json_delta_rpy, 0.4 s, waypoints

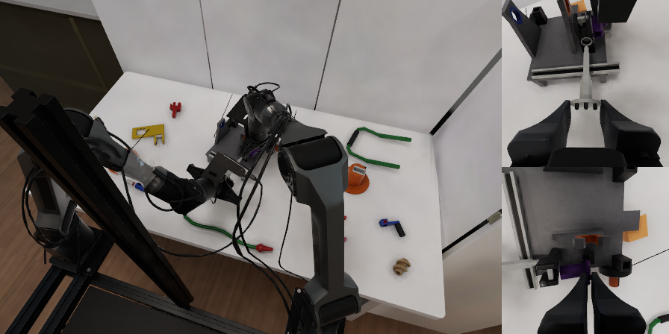R 397 -52 99, 25 7 -97, 92 -32 21, 6. L 268 12 73, 70 -7 -71, -28 -94 -19, 35. Camera -159 -195 799, 55 16 -82, 29 -96 0

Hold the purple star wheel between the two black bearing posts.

{"right": {"position": {"x": 2.4, "y": 12.6, "z": -1.0}, "rotation": {"roll": -2.2, "pitch": 1.1, "yaw": 0.0}, "grip": 0.00}, "left": {"position": {"x": -0.1, "y": 0.0, "z": 0.0}, "grip": 0.00}}
